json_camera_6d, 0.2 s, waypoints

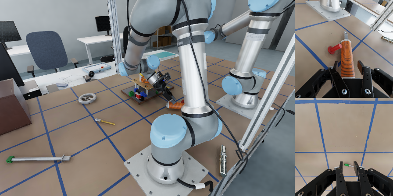R 415 -293 1229, 27 67 69, -64 -41 65, 34. L 175 20 943, 68 73 10, -17 29 -94, 62. Camera 579, -1 -84 -54
{"right": {"position": [0.415, -0.293, 1.229], "rotation": [-0.715, 0.622, -0.321, -0.644, -0.407, 0.647], "gripper": 0.034}, "left": {"position": [0.175, 0.020, 0.943], "rotation": [0.717, -0.617, -0.326, -0.174, 0.294, -0.940], "gripper": 0.062}}

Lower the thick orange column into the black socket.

{"right": {"position": [0.415, -0.293, 1.229], "rotation": [-0.715, 0.622, -0.321, -0.645, -0.407, 0.647], "gripper": 0.034}, "left": {"position": [0.184, 0.030, 0.945], "rotation": [0.717, -0.614, -0.329, -0.176, 0.296, -0.939], "gripper": 0.062}}
